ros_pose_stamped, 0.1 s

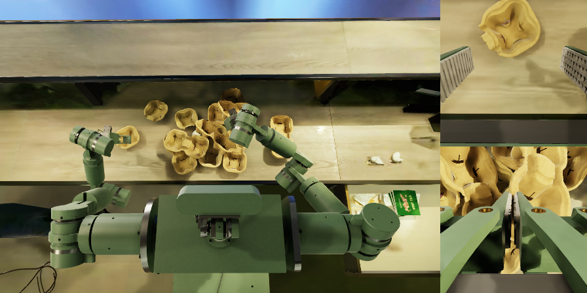R 449 -48 194, 28 14 -95, 40 -92 -2, 2. L 400 434 161, 32 0 -95, -1 -100 0, 85. Camera -40 -5 1270, 35 0 -94, 0 -100 -1
right_pose: {position: {x: 0.4490, y: -0.0475, z: 0.1939}, orientation: {x: -0.967, y: -0.198, z: -0.153, w: 0.040}}
right_gripper: {position: 0.0021}
left_pose: {position: {x: 0.3996, y: 0.4335, z: 0.1611}, orientation: {x: 0.987, y: -0.003, z: 0.161, w: 0.000}}
left_gripper: {position: 0.0852}

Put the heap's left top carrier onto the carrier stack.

right_pose: {position: {x: 0.4454, y: -0.0591, z: 0.2049}, orientation: {x: -0.969, y: -0.178, z: -0.173, w: -0.021}}
right_gripper: {position: 0.0009}
